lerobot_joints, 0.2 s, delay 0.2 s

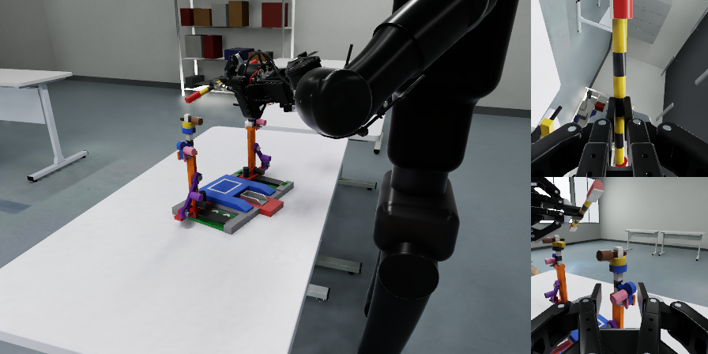R joints 20 -42 14 106 -140 -34 -29, 373 -104 222, 83 56 1, 56 -83 1, 43. L joints -40 30 -29 -111 9 34 -9, 467 67 312, 87 -47 -11, 25 22 94, 11. Camera 28 912 470, 34 -85 -40, -93 -37 0
{"right_j1.pos": 20.0, "right_j2.pos": -41.6, "right_j3.pos": 14.2, "right_j4.pos": 105.5, "right_j5.pos": -139.9, "right_j6.pos": -34.3, "right_j7.pos": -28.8, "right_grip.pos": 50, "left_j1.pos": -39.8, "left_j2.pos": 30.0, "left_j3.pos": -28.9, "left_j4.pos": -111.1, "left_j5.pos": 8.9, "left_j6.pos": 34.2, "left_j7.pos": -9.4, "left_grip.pos": 12}

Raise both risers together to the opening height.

{"right_j1.pos": 16.1, "right_j2.pos": -40.6, "right_j3.pos": 18.8, "right_j4.pos": 105.5, "right_j5.pos": -140.4, "right_j6.pos": -32.3, "right_j7.pos": -26.0, "right_grip.pos": 51, "left_j1.pos": -29.5, "left_j2.pos": 12.6, "left_j3.pos": -35.6, "left_j4.pos": -104.0, "left_j5.pos": 45.0, "left_j6.pos": 44.4, "left_j7.pos": 3.8, "left_grip.pos": 0}
